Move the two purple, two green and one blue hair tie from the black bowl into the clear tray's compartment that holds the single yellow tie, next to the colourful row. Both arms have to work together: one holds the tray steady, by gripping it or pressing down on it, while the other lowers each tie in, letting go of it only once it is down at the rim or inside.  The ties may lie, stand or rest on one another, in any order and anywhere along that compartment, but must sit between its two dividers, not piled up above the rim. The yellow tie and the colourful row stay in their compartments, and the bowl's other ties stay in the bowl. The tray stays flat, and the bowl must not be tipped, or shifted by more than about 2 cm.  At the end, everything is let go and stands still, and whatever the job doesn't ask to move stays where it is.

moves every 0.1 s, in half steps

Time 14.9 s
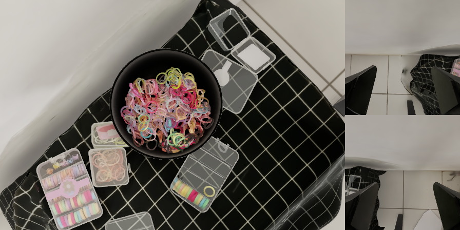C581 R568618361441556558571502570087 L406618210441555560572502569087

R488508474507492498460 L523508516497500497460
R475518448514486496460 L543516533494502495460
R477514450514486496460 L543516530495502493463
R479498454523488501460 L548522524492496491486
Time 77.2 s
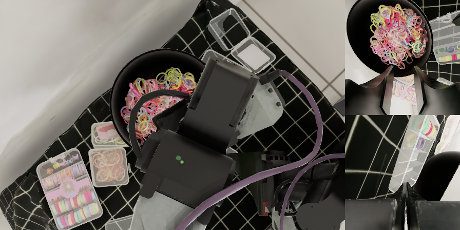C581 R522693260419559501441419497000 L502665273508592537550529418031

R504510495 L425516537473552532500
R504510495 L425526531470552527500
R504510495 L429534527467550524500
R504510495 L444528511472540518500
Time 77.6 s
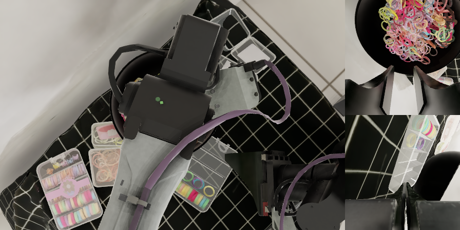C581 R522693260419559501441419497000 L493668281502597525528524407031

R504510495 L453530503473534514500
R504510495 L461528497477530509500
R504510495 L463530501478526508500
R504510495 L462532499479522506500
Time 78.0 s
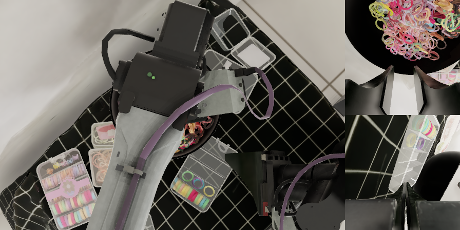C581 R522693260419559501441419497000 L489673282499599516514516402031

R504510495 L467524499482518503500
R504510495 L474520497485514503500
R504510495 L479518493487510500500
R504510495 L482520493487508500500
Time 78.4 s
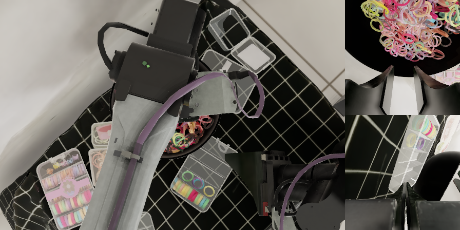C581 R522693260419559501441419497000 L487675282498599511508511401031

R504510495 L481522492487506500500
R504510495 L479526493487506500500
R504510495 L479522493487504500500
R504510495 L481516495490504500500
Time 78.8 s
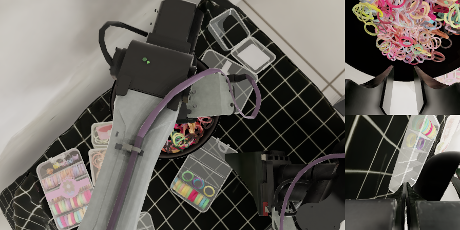C581 R522693260419559501441419497000 L486678282497600508506508400031

R504510495 L483510496493502499500
R504510495 L484506494493502499500
R504510495 L485506493493502499500
R504510495 L485506493493502499500
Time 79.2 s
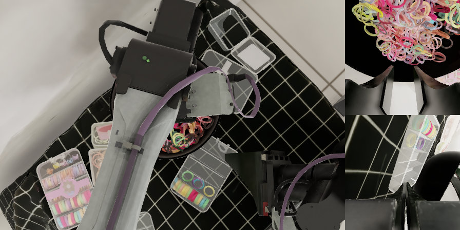C581 R522693260419559501441419497000 L486678282497600507506507400031

R504510495 L485506493494502498500
R504510495 L487506494
R504510495 L493504496
R504510495 L498504496
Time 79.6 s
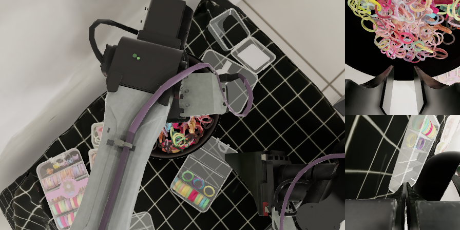C581 R522693260419559501441419497000 L484679282498600506505506400031

R504510495 L502504494
R504510495 L503504497
R504510495
R504510495
R504510495 L498508499499500502500
R504510495 L494514501496500502500
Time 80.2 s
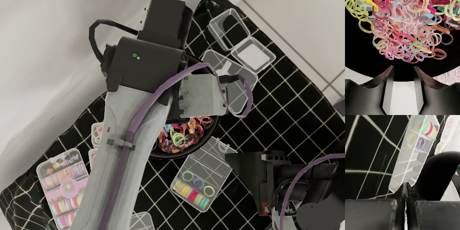C581 R522693260419559501441419497000 L484679282498600505505505400031

R504510495 L494520501
R504510495 L493524499495500503500
R504510495 L493512502
R504510495 L493510502
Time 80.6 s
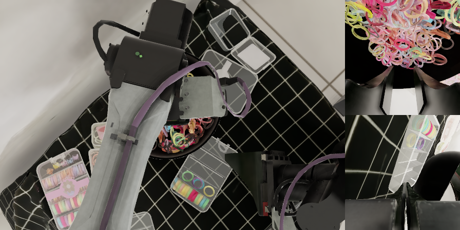C581 R522693260419559501441419497000 L484682281497600502504502400031

R504510495 L493510502499498502500
R504510495 L493512502
R504510495 L493516502496498502500
R504510495 L493516502
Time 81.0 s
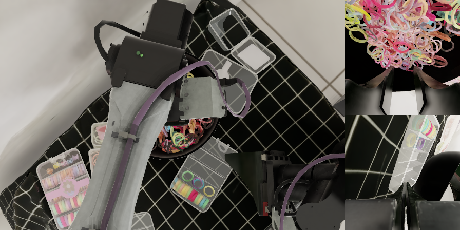C581 R522693260419559501441419497000 L483684281497600500504500400031

R504510495 L493514502
R504510495 L495502503
R504510495 L495496503
R504510495 L495496503
R504510495 L495496503
R504510495 L493496505
R504510495 L493496505
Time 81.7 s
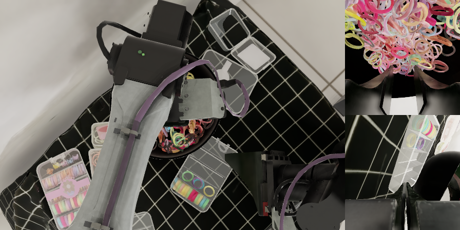C581 R522693260419559501441419497000 L483686280497600499505499400031

R504510495 L495496503
R504510495 L497498503
R504510495 L499496504
R504510495 L500496503
R504510495 L500496503
R504510495 L500496503
R504510495 L500498503
R504510495 L500496503
R504510495 L500498503
R504510495 L500498503
R504510495 L500498503
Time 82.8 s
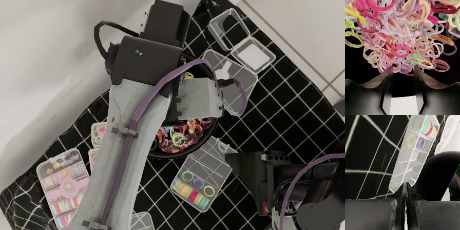C581 R522693260419559501441419497000 L482686280496600499505499400031

R504510495 L500496503
R504510495 L502496504
R504510495 L502496504
R504510495 L502496504
R504510495 L502496504
R504510495 L502496504
R504510495 L500496503
R504510495 L500496503
R504510495 L500496503
R504510495 L500496503
R504510495 L500496503500500500480
R504510495 L500496503500500500480
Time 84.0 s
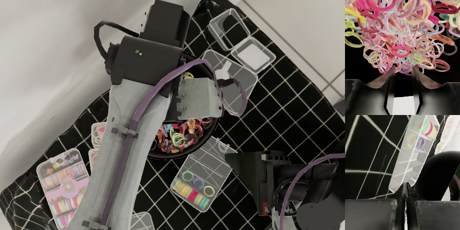C581 R522693260419559501441419497000 L482686281496600499505499400021

R504510495 L502496501500500500487
R504510495 L500498500500500500494
R504510495 L501500498500500500494
R504510495 L501500498500500500494
R504510495 L503484500503500500504
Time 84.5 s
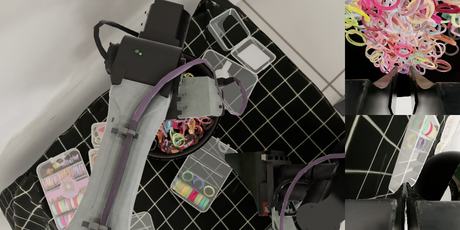C581 R522693260419559501441419497000 L483686281496600500505500400017

R504510495 L506470502506500499500
R504510495 L509452505510500498500
R504510495 L512436507514500496500
R504510495 L523422498521494494500
R504510495 L532414493528486492500
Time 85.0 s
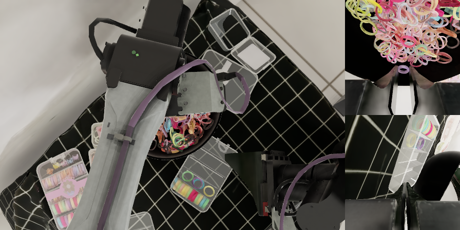C581 R522693260419559501441419497000 L483679283498600506507506400017

R504510495 L545420480534476487500
R504510495 L560436477538470485500
R504510495 L568454474539466481500
R504510495 L571464480539462478500
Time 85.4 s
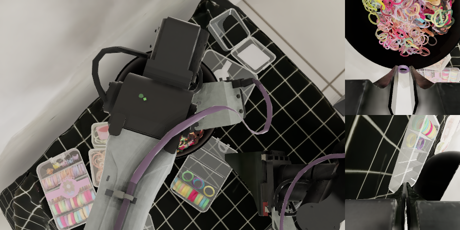C581 R522693260419559501441419497000 L490669276503598521520520404017

R504510495 L565470481540458473500
R504510495 L562470481540458471500
R504510495 L562474476540456468500
R504510495 L562474476541456466500
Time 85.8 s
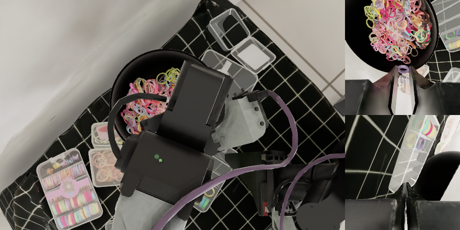C581 R522693260419559501441419497000 L498667269510593535539529413017

R504510495 L560482474539456462500
R504510495 L557486475537458461500
R504510495 L554498475534458458500
R504510495 L553506474533458454500
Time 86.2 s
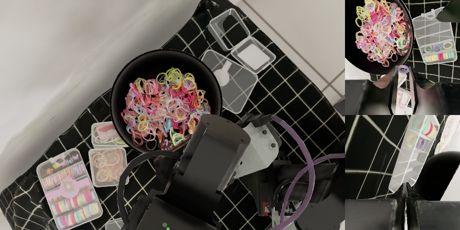C581 R522693260419559501441419497000 L505668260517586548559530425017

R504510495 L546526479526458456500
R504510495 L540542483520460460500
R504510495 L534538497516466464500
R504510495 L523538506512474476500
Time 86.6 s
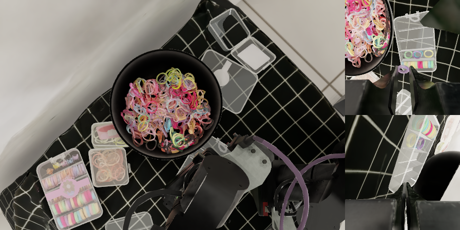C581 R522693260419559501441419497000 L509678254521582553574522437017

R504510495 L519528515510480482500
R504510495 L515528520507486488500
R504510495 L508540512502488494500
R504510495 L502548507498492499500
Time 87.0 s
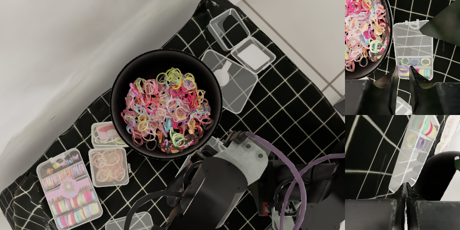C581 R522693260419559501441419497000 L510680256523580556579519442017

R504510495 L499548504497494500500
R504510495 L497542503497494500500
R504510495 L499538504
R504510495 L497540503496496502500
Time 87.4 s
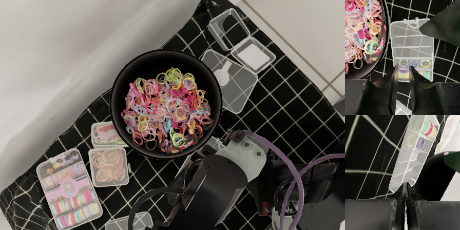C581 R522693260419559501441419497000 L510683256522581555579518442017

R504510495 L496542505496496502500
R504510495 L495540503496496502500
R504510495 L495530506
R504510495 L496522507
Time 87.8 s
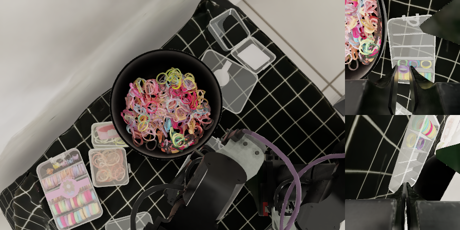C581 R522693260419559501441419497000 L510686255520583553579518442017

R504510495 L499520507
R504510495 L499520507
R504510495 L498520506
R504510495 L498520506
R504510495 L497518503
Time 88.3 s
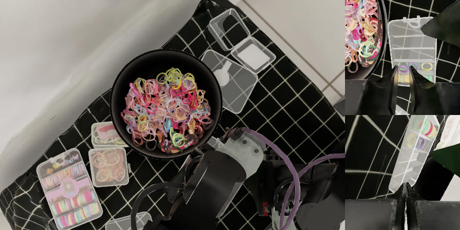C581 R522693260419559501441419497000 L510687256520582553580518442017

R504510495 L497512500
R504510495 L498506499
R504510495
R504510495
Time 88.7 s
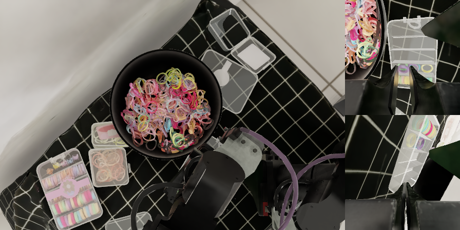C581 R522693260419559501441419497000 L510688256521582553580517443017

R504510495
R504510495
R504510495 L494502501
R504510495 L492504501500498503500
R504510495 L490504500
R504510495 L492504501
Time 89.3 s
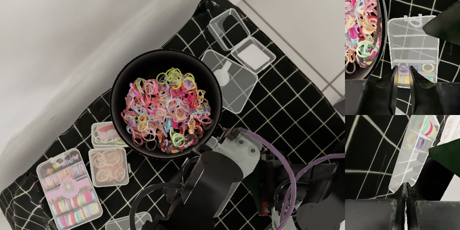C581 R522693260419559501441419497000 L509689256520582553580517443017

R504510495 L493502502
R504510495 L495500503
R504510495 L496502502
R504510495 L496502502
